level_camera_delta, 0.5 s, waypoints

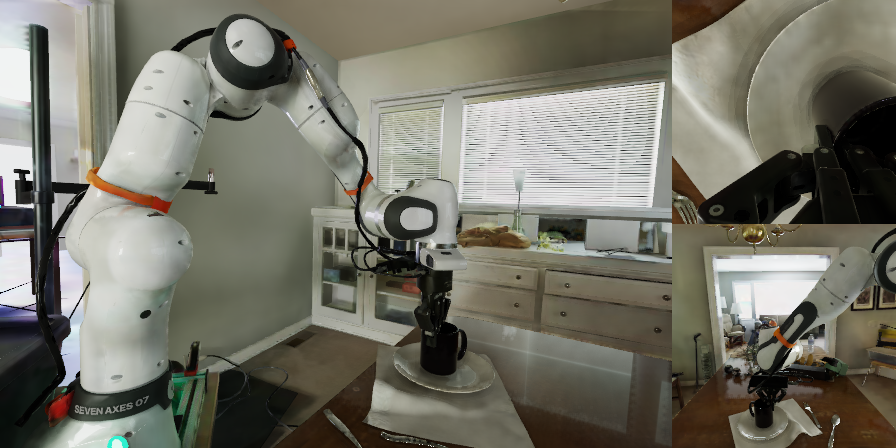R 215 309 695, 0 100 -1, 67 0 75, 7. Camera 410, 0 8 100, 100 -2 0

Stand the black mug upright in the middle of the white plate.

R500499500500500500528
